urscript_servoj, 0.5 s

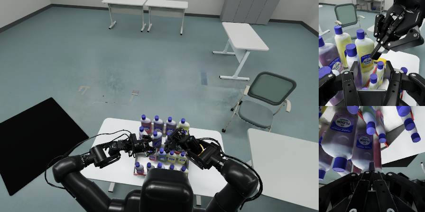R joints 143 -27 -40 100 -38 27 8, 382 -19 359, 38 49 -79, -79 61 0, 0. L joints -104 58 22 -111 79 3 -18, 370 34 374, 37 -87 -34, -92 -39 0, 54. Camera -42 8 1223, 65 4 -76, 9 -100 3
servoj([2.4904, -0.4631, -0.7019, 1.7420, -0.6691, 0.4716, 0.1345]) # right
rq_move(255) # right
servoj([-1.8219, 1.0162, 0.3786, -1.9410, 1.3712, 0.0492, -0.3182]) # left
rq_move(98) # left

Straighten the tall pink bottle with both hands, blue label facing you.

servoj([2.4189, -0.3296, -0.5994, 1.5394, -0.6242, 0.4964, 0.1162]) # right
servoj([-1.8123, 1.1431, 0.4058, -1.8645, 1.3874, 0.0440, -0.4119]) # left
rq_move(96) # left
